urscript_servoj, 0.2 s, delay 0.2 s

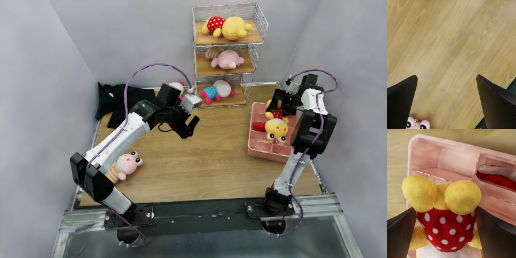R joints -25 115 97 -48 -31 -9, 434 -416 131, 53 32 -79, -4 -91 -41, 80. L joints -40 90 91 -51 11 13, 291 35 250, 37 -56 -74, -83 -55 0, 81. Camera -192 12 935, 56 -1 -83, -6 -100 -3
servoj([-0.4322, 2.0064, 1.6945, -0.8440, -0.5481, -0.1591]) # right
rq_move(6) # right
servoj([-0.7009, 1.5692, 1.5946, -0.8842, 0.1901, 0.2306]) # left
rq_move(2) # left

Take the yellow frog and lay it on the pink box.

servoj([-0.4359, 2.0179, 1.6865, -0.8542, -0.5687, -0.1652]) # right
rq_move(0) # right
rq_move(0) # left
